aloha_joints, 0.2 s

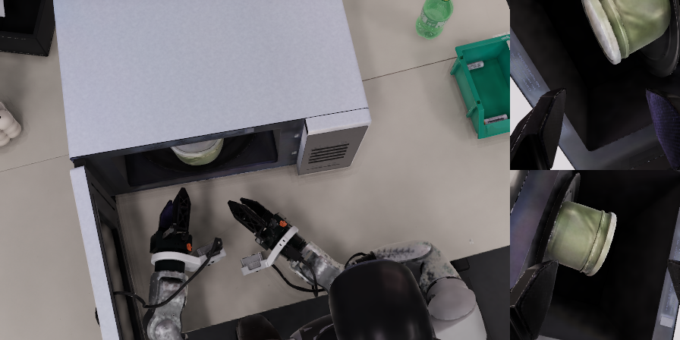R joints -48 -9 87 -3 -81 56 21, 283 132 128, 78 62 2, -24 28 93, 81. L joints 4 34 35 -27 61 -35 -26, 298 240 176, 97 -19 -12, -3 43 -90, 59. Camera 3 161 1270, 28 -6 -96, -20 -98 0
[0.069, 0.599, 0.603, -0.470, 1.065, -0.618, -0.453, 0.71, -0.843, -0.164, 1.524, -0.060, -1.421, 0.974, 0.372, 0.97]

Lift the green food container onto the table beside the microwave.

[-0.183, 0.769, 0.399, -0.141, 1.316, -0.721, -0.284, 0.72, -0.859, -0.077, 1.442, 0.084, -1.423, 1.028, 0.319, 0.97]
